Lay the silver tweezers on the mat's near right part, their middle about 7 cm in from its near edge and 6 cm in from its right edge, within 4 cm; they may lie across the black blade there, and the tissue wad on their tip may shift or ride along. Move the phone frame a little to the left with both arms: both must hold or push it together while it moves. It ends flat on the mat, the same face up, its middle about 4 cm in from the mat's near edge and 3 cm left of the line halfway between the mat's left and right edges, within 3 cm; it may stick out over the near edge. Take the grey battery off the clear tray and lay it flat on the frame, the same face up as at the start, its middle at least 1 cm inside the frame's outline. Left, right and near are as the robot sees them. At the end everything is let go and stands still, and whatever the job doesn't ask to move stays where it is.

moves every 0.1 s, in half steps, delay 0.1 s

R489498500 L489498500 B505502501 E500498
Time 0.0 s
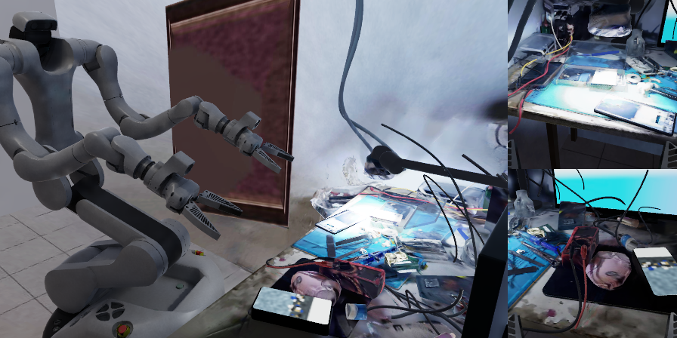C521 R488622480585544469466500406119e344601545 L528619584582544464461498408119e387600653 E500527

R479500502 L480500499 B509503500
R473506502 L475504501 B514505500
R472508500 L472504500 B518506500
R472506500 L472504500 B520507500
R473506502 L472504500 B521508500
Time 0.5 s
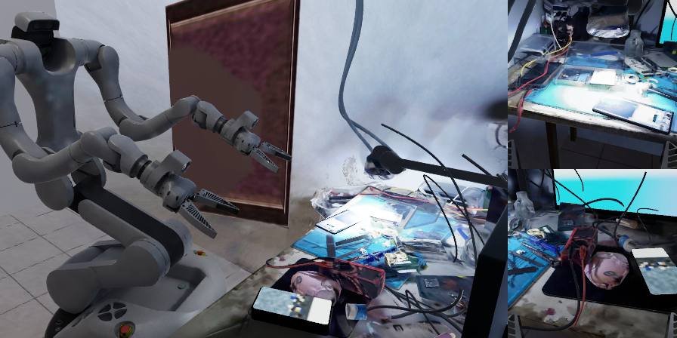C521 R486621480585543469466500406119e343603546 L526618584583544464461498408119e386602654 E500527

R473506502 L473504502 B521508500
R473508502 L473504502 B521508500
R472506500 L472504500 B521508500
R473506502 L472504500 B521508500
R473506502 L472504500 B521508500
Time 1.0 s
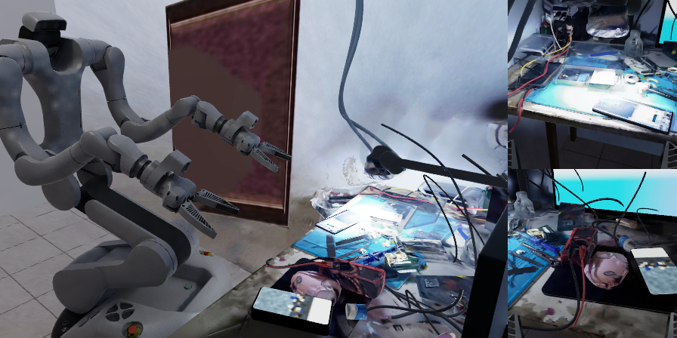C521 R485621480585543469466500406119e344605546 L526618584583544464461498408119e387604654 E500527

R473506502 L473504502 B521508500
R473506502 L473504502 B521508500
R473506502 L473504502 B521508500
R473508502 L472504500 B521508500
R473506502 L472504500 B520508500
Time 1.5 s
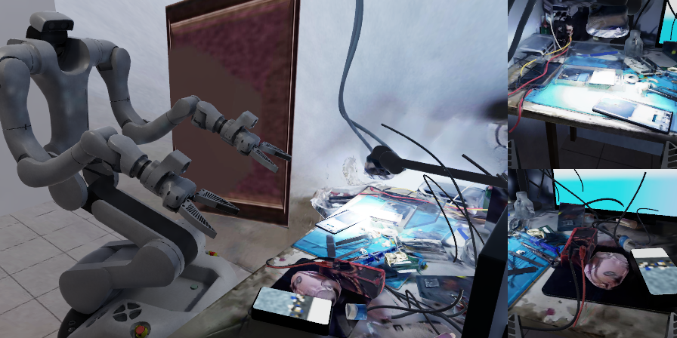C521 R486621480585543469466500406119e346607547 L526618584583544464461498408119e388606654 E500527

R471506503 L473504502 B520508500
R471506503 L473504502 B520508500
R473506502 L473504502 B521508500
R473506502 L473504502 B521508500
R473506502 L473504502 B521508500
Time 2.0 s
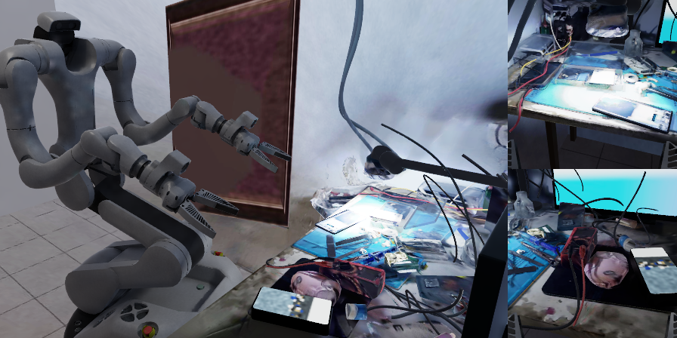C521 R485621480585543469466500406119e347608547 L526618584583544464461498408119e389608655 E500527

R473506502 L473504502 B521508500
R473506502 L473504502 B521508500
R473506502 L473504502 B521508500
R473506502 L473504502 B521508500
R471506503 L473504502 B521508500
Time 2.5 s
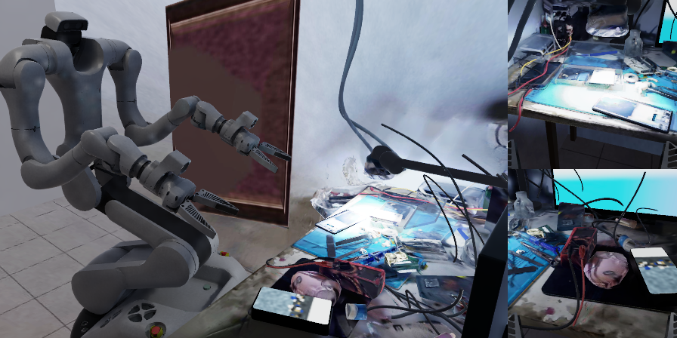C521 R485621480585543469466500406119e348610548 L526618584583544464461498408119e390609656 E500527

R471506503 L473504502 B521507500
R474506504 L473502502 B521507500
R474506504 L473502502 B521508500
R473506502 L475504501 B521508500
R473506502 L473504502 B521508500
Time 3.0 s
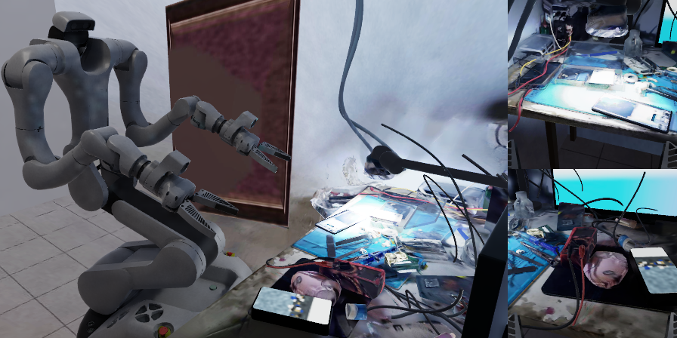C521 R485621480585543469466500406119e348610549 L526618584583544464461498408119e391610656 E500527

R474506504 L473504502 B521508500
R474506504 L473504502 B521508500
R473506502 L473504502 B521508500
R471504503 L473502502 B521508500
R472504504 L473502502 B521508500
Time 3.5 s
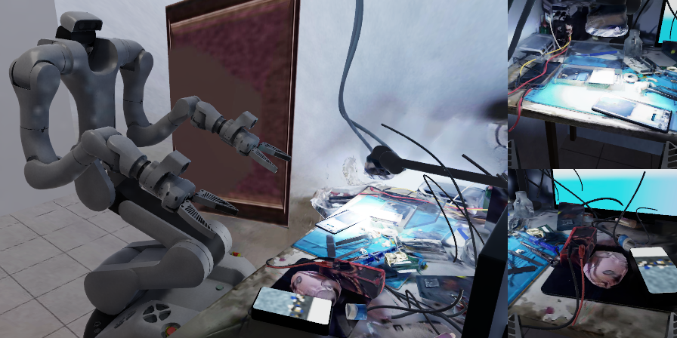C521 R485621480585543469466500406119e349611549 L525618584583544464461498408119e392611657 E500527

R474506504 L474504504 B521508500
R473506502 L474504504 B521508500
R473504502 L473502502 B521508500
R474504504 L475502501 B521508500
R474504504 L475502503 B521508500
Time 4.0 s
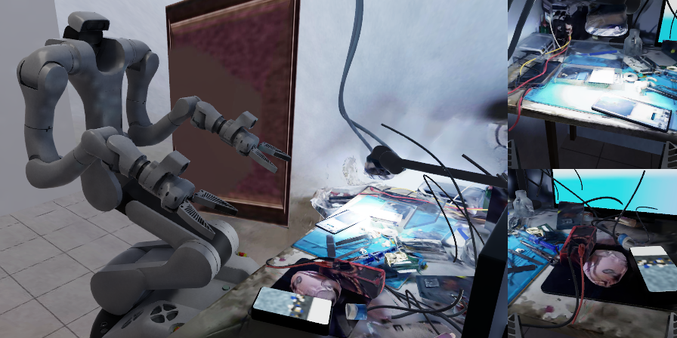C521 R485621480585544469466500406119e350611551 L525619584582544464461498408119e393611658 E500527

R475502503 L474500504 B521508500
R475500503 L473500502 B520508500
R475500503 L475500501 B520508500
R475502503 L475500503 B520508500
R475502503 L475498503 B521507500
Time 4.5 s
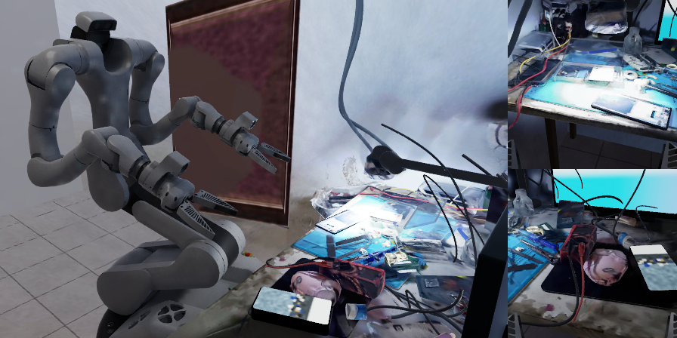C521 R484622480584544469466500406119e350611552 L525619584582544464461498408119e394611659 E500527

R474502504 L475498503 B521507500
R474500504 L477498502 B521508500
R475500503 L477498502 B521508500
R475502503 L475498503 B521508500
R475502503 L475498503 B521508500
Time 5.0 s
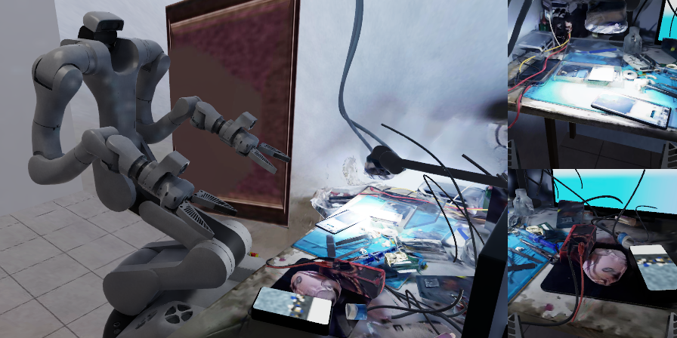C521 R484622480584544469466500406119e351610553 L525619584582545464461498408119e394610661 E500527

R475502503 L475498503 B521508500
R475500503 L475498503 B521508500
R474500504 L475498503 B521508500
R474502504 L477498502 B521508500
R475502503 L477498502 B521508500
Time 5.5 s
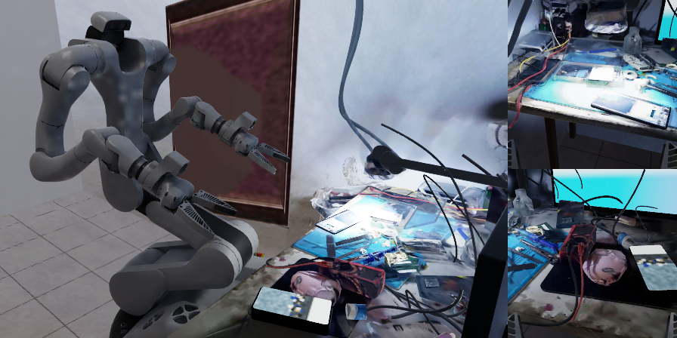C521 R484622480584544469466500406119e351609555 L525619584582545464461498408119e395609663 E500527

R475502503 L475496503 B521508500
R475500503 L475496503 B521508500
R474500504 L475498503 B521508500
R476500505 L475498503 B521508500
R476502505 L475498503 B521508500
